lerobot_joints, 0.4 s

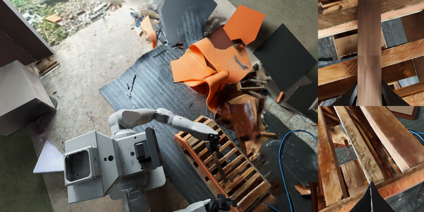R joints 8 -33 -4 106 -41 -40 -13, 591 -435 546, 83 -8 -55, -10 -100 0, 0. L joints 36 13 -43 -85 -33 47 80, 594 -90 547, 4 -44 -90, -100 -9 0, 28. Camera 151 -87 1896, 9 34 -94, 96 -27 0
{"right_j1.pos": 8.2, "right_j2.pos": -33.2, "right_j3.pos": -4.5, "right_j4.pos": 105.8, "right_j5.pos": -40.8, "right_j6.pos": -39.9, "right_j7.pos": -13.3, "right_grip.pos": 0, "left_j1.pos": 35.6, "left_j2.pos": 13.3, "left_j3.pos": -43.4, "left_j4.pos": -84.6, "left_j5.pos": -32.9, "left_j6.pos": 46.9, "left_j7.pos": 80.4, "left_grip.pos": 31}

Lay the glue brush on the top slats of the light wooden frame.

{"right_j1.pos": 8.2, "right_j2.pos": -33.2, "right_j3.pos": -4.5, "right_j4.pos": 105.8, "right_j5.pos": -40.8, "right_j6.pos": -39.9, "right_j7.pos": -13.3, "right_grip.pos": 0, "left_j1.pos": 35.6, "left_j2.pos": 13.2, "left_j3.pos": -43.3, "left_j4.pos": -84.5, "left_j5.pos": -33.0, "left_j6.pos": 46.8, "left_j7.pos": 80.2, "left_grip.pos": 0}
